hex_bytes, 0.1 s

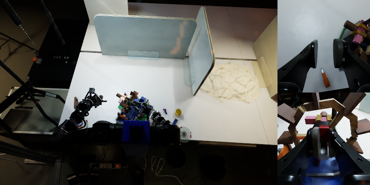R -26 1130 530, -84 -1 54, 54 0 84, 14. L -263 1040 530, 22 71 67, 98 -17 -13, 26. Camera 1278, 1 88 48, 100 -1 0

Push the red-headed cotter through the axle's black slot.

7F07ED8078047FB807A6D800800800800800800B0E
